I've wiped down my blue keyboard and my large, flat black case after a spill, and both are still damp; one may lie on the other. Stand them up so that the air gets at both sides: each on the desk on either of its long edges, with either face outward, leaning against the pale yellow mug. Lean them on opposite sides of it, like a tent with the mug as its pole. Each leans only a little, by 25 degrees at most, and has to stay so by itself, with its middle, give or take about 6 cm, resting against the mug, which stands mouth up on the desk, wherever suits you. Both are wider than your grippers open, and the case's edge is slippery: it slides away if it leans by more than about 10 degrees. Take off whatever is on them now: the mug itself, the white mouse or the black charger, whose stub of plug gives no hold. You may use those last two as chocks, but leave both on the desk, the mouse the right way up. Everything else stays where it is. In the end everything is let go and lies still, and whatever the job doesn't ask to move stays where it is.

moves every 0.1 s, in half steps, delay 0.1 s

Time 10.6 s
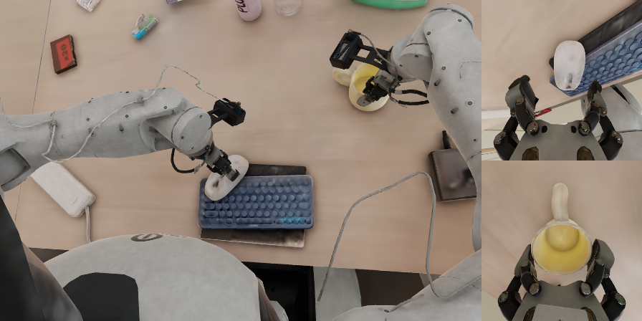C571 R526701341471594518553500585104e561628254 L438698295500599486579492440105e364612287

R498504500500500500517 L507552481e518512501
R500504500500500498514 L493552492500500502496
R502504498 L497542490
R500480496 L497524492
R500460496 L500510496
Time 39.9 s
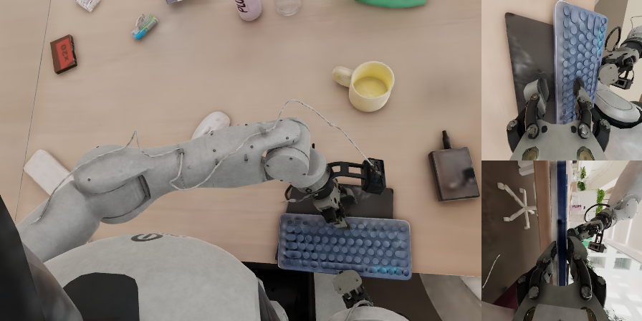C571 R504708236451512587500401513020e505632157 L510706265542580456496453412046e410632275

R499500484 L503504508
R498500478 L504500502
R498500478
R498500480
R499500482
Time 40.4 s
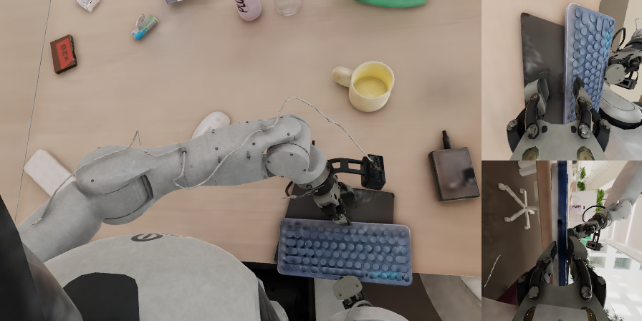C571 R504708233451511587500401513019e505631157 L510707267542580456497453412046e411632275

R499500484
R499500484
R499500484
R499500484
R497500490
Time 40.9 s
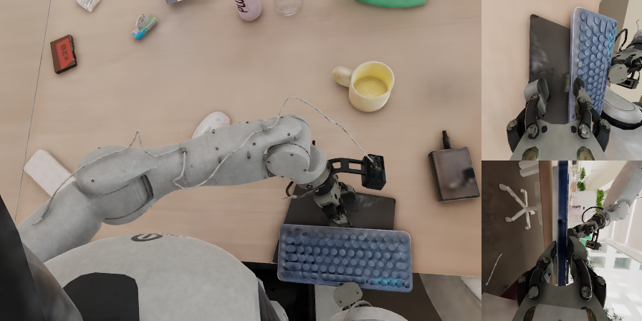C571 R504708230451511587500401513019e506630156 L510707267542580456497453412046e412632275

R498500494
hold
hold
L500506500
L500512500
L498510500
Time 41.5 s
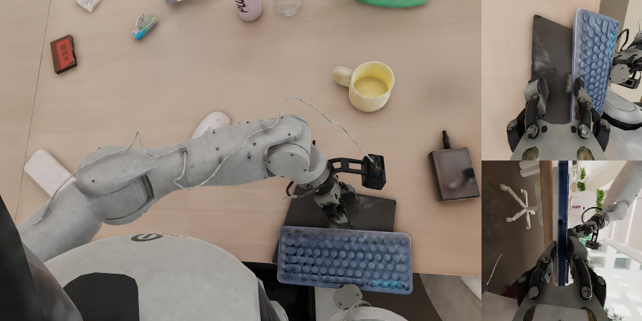C571 R504708229451512587500401513019e506629156 L510707267542580456496453412046e412632275

L500508498
R500502494 L498506498
R499502488 L496506498
R499502484 L496506500
R499502484 L496506500
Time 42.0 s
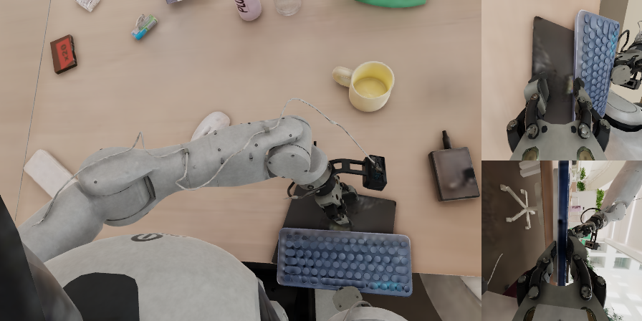C571 R504708228451511587500401513019e506629156 L511708266543579456496453412046e412632274

R501502492500500500540 L496506500
R504502500500500500540 L496506500
R504500504500500500537 L496506500
R504498504500502500516 L496506500
R504498504 L496506500
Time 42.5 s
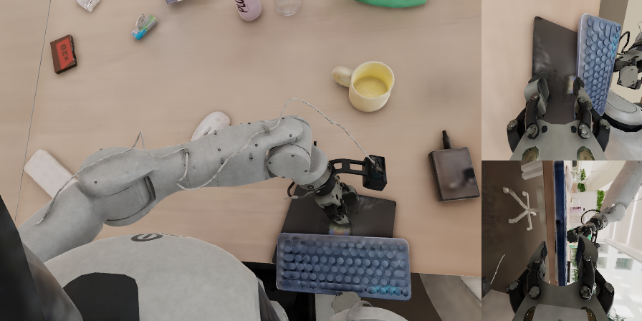C571 R503708225450512586501401514059e504629156 L511708266543579456496453412045e412632275

R504500504 L496506500
R504500502 L496506500
L496506500
R505502508486500499500 L492482507
R505506514472500500500 L489460513
R507500514470502500500 L481446517
R505498512474502500500 L477448516
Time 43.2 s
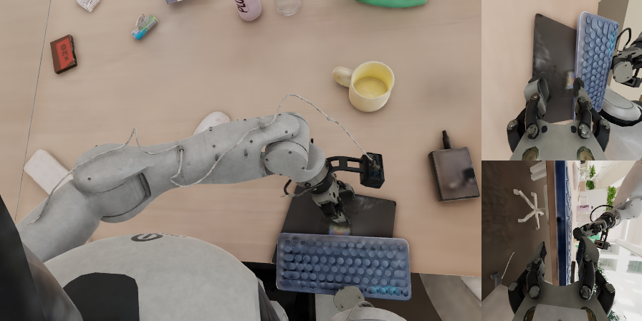C571 R504710227451521585501403524061e502627155 L509705267541580456497453412045e411631276

R503498508480500500500e503472488 L475460514
R502500506484500501500e513476489 L479470510
R498500502486498501500 L481476507
R496500502488498501500 L482480505
R498500502492500501500 L486484505e482506501
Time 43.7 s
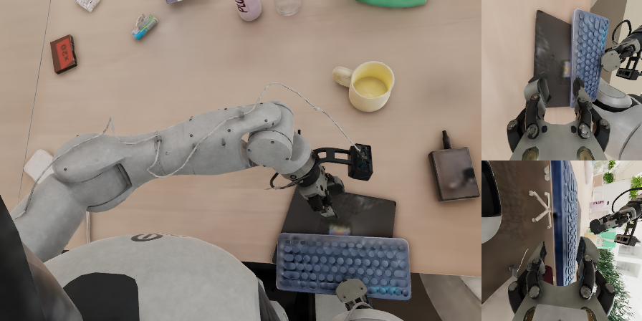C571 R506710230452537579502410543061e502621152 L503697270542580456497453412045e402629280

R498500502494500500500 L488486505e486506499
R498500502494500500500e519486493 L490488503
R500500502492500501500e523484492 L490488503
R496500500492498503500 L490488503
L492488503
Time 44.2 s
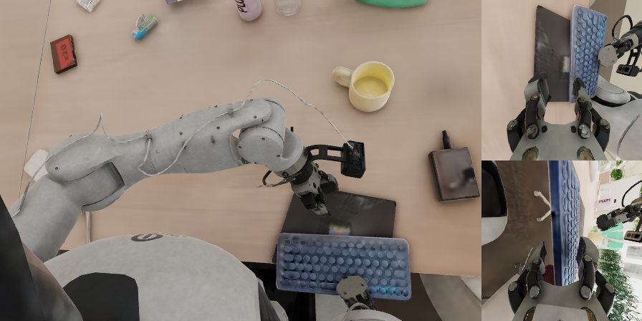C571 R506710230452541577503413549061e504618151 L500694271542580456496453412045e399630281

L496492504
L498494502
L500494502
L500494502
L500496502
L500496500
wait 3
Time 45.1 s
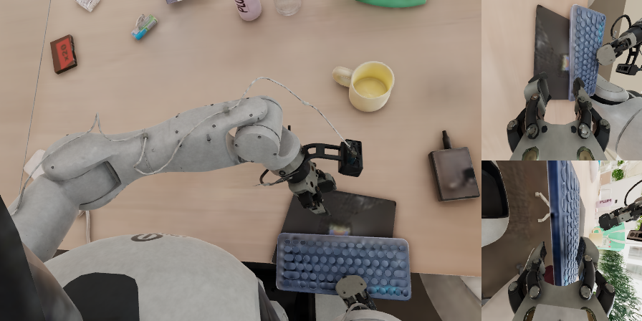C571 R505710230451542577503413549061e504618151 L499693271542580456496453412045e396629281

hold
R498500500 L472498506502500500508
R496500498 L443494514502500502508
R496500498498498500500 L437496519502500502506
R498500498498498500460 L439494517502500500510
R498500500500500500460e518492497 L433494513502500500509
R500500500500500500460e520492496 L437494515502500500505
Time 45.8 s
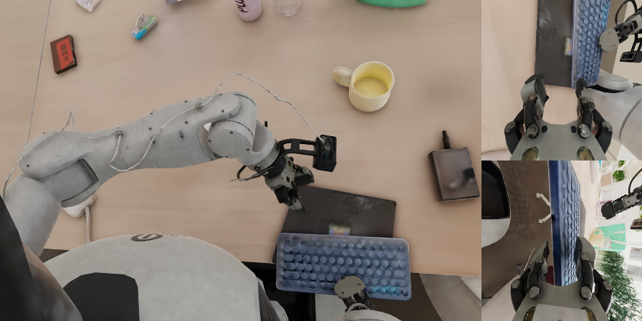C571 R505710230451542576502413550041e505617150 L486692275541581458497455411058e385628282

R498502498498500500467 L439494515502500500509
R500502496500500500467 L435494515502502500509
R500502498500500500467 L437496515502500500506
L439494515502500500509
Re518494497 L433492515502500500509
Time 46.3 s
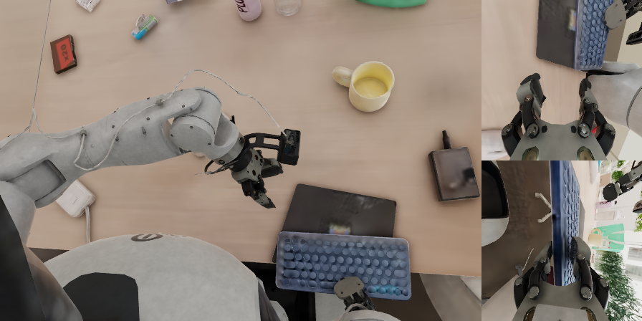C571 R505710231451542576502413549033e507616150 L470691278541581459497456410070e370626282

Re520492496 L439494515502500502506
R504486506 L437496515502500502509
R509468513 L435494515502502500508
R509462517 L437494517502500500506
R514454525502502498470 L469496508
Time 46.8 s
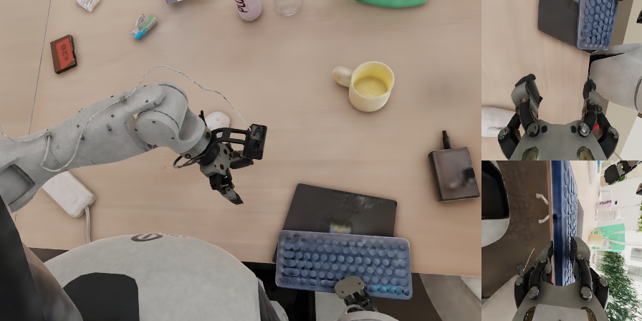C571 R505707232450543575503414551030e509613149 L453689282540582460497458410084e357622279

R518444531502502500472 L492500501
R525440542496504500475e515468493
R528446548490504501479
R521452545494502498480
R522454552492504501480
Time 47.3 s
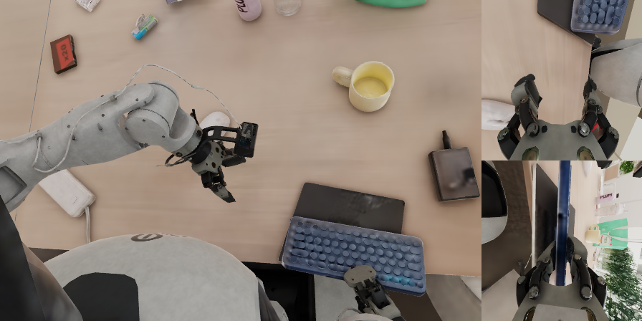C571 R510696239452548574505418557020e512607148 L451689283540582460497458409085e354621278

R527458560482508503480e502506502
R529452568482506501490e502520504
R530448572486508501490
R530450574486508501490
R527452570484506501490 Le500490506
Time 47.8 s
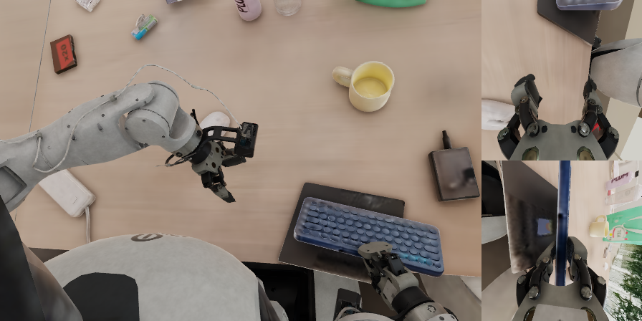C571 R518689251456561566513432572020e515610149 L451689283541582460497458409085e354621278

R524454574484506501490 Le500490506
R522456579484506501490e555576536
R518458575486506503490
R512462579486506503490
R509468586484508505490e664496572
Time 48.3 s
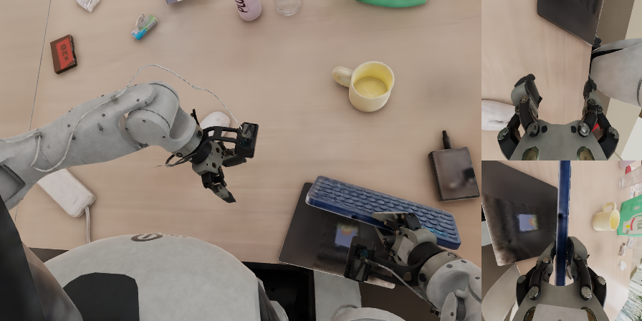C571 R524682266458573555522450583020e529623157 L451689283541582460497458409085e354620278

R501478570480502506490e669466579
R499490572474506506490e650486601
R496494581473508508490e634494624
R490492577477506508490e616482622
R488494577479508508490e608458632
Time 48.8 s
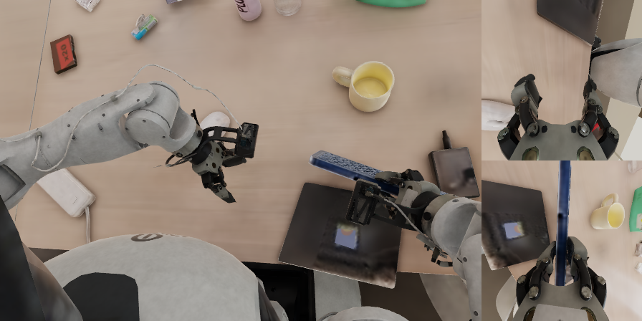C571 R524679282457579544532468589020e559621176 L451689283541582460497458409085e355620278

R488500577479508508490
R491502565481506507490
R493500565481508507490 L530502498
R491500569479510508490 L560506495502500502500
R493500569480508506490 L570508493
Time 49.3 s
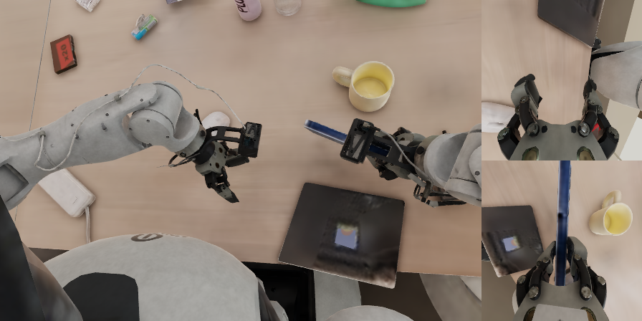C571 R521680298452582530541490591020e578608208 L454689283541582461497458409085e357621279

R495502567480508506490 L570510495504502500500
R493504567478510506490 L570512495
R495506567480508506490 L570510493504502502500
R493506567480508506490 L568512493
R491504569479510508490 L572510493
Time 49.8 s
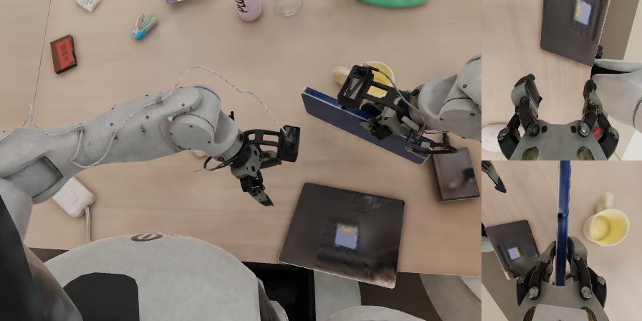C571 R519681314448583518548511587020e577587239 L472691281540584463496461408085e373624283

R489504569479510508490 L568512495504500502500
R493502543490506503490 L564516495
R497502516 L556518494
R498498504 L546518497e547518488
R496496504 L532514498e533516489
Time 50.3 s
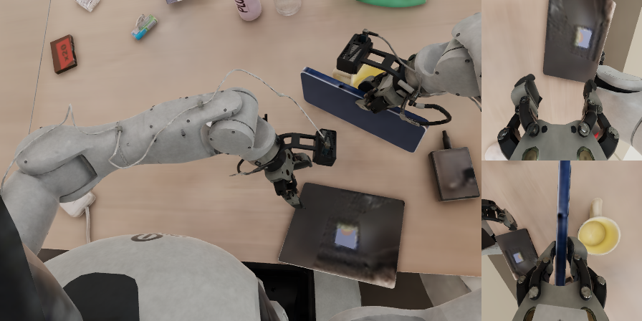C571 R518682324445583511551523583020e570583255 L488695280539585464496463407085e388626284

R496496504 L524512498
R496496504 L520514500
R496496504 L518514499
R498498502 L514512499
R498498502 L512512499
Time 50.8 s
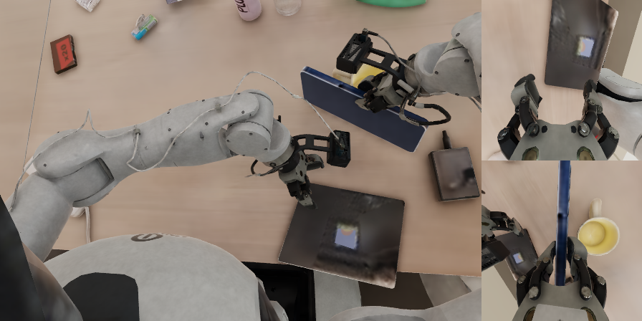C571 R518681324445583512552522583020e570583255 L494697280539585464497462407085e394628282

L512512499
L512512497
L512510499
L508506499
L502504500
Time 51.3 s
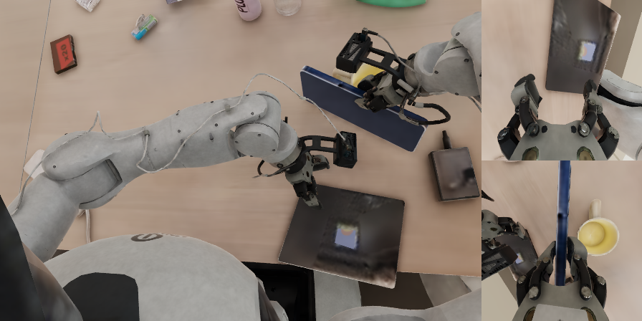C571 R518681324445583512552522583020e570583255 L497699280539585464497462407085e398629281

hold
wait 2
R502506504500498502490 L508522495
R505514510502496506490 L515540491
R509520511504496506490 L519548485
R511522509502498504490 L517546487
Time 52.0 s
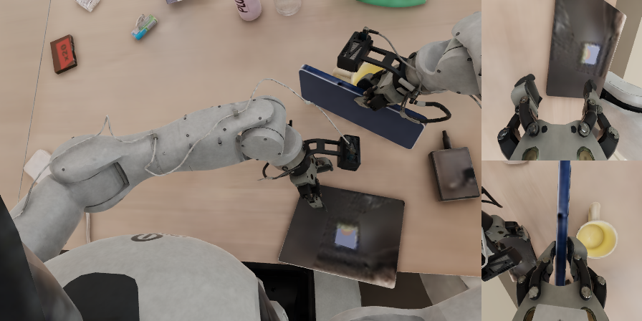C571 R518682326443581512549522584020e569584256 L499705279539585465497463407085e401630280

R507520510502496504490 L510530479
R507520510504496504490 L504514472
R506518506 L496504470
R504518500500500502490 L488500475
R502516498 L484502477
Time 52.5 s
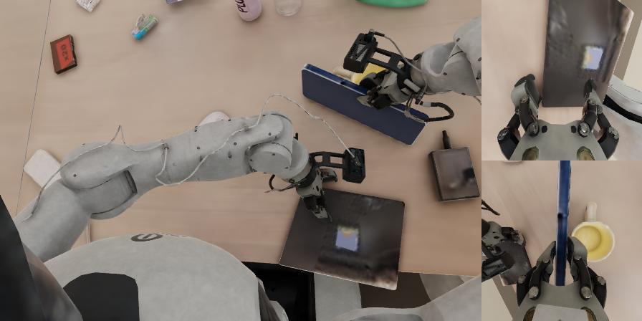C571 R519687328440579513547521586020e568588258 L500710273539585464497463407085e402633277

R502516496 L486500475
R502510498 L486500475
R500504500e493492511 L486500475
R502502498500498500540e493490511 L486500475
R504502498500498498540 L486500475
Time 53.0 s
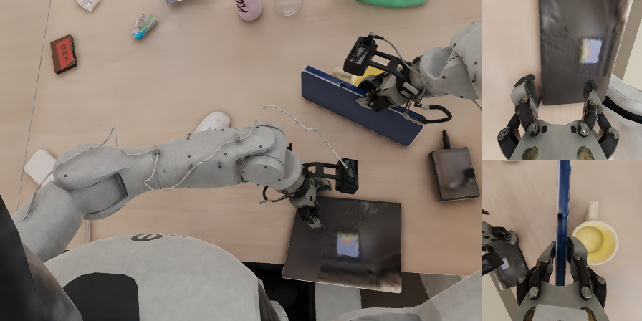C571 R519689328439578513547522586020e567588260 L497710268539585465497463407085e398634277

R506504498498500498535 L492484497e486506497
R506508496498500498515 L497470516e492498503
R504482496 L488436527
R502458496 L474414528
R491446491 L454432530
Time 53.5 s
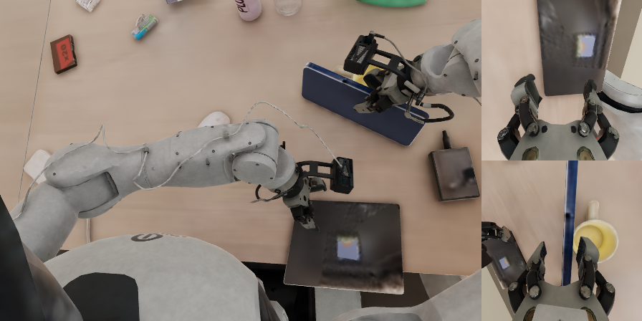C571 R519686328440579512546522586061e567586259 L493702269538585464497462408085e393634278

R484450479 L440462527
R482454471 L430480523
R489470483 L455486515
R486470477 L455486515
R481466463 L443482516
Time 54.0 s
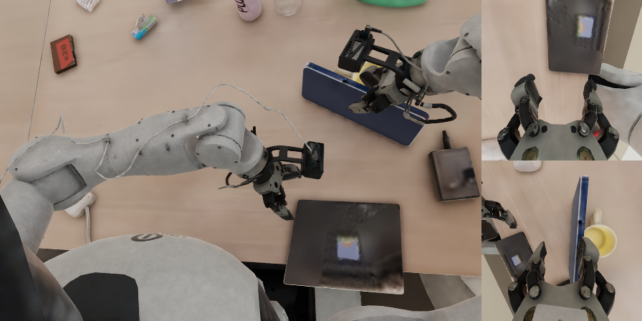C571 R516676324439579513546522586061e571582253 L481694274539585464497462407085e380630281

R473456458 L430482525
R480470473 L455488515
R486484471508498499500 L455488515
R489492459514496495500 L443482516
R482488447514494495500 L428482526
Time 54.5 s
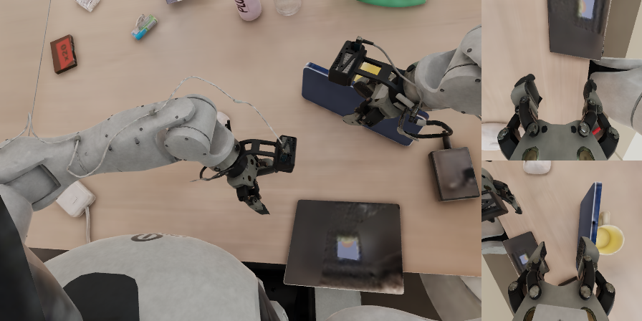C571 R512669314441579515546518587061e575581241 L467691278539585464496462408085e367627280

R485488467510496497500 L453486518
R494502476514494497500 L455486515
R502518476517492493500 L443482516
R498524468520492494500 L430482525
R496514478514496497500 L455488517
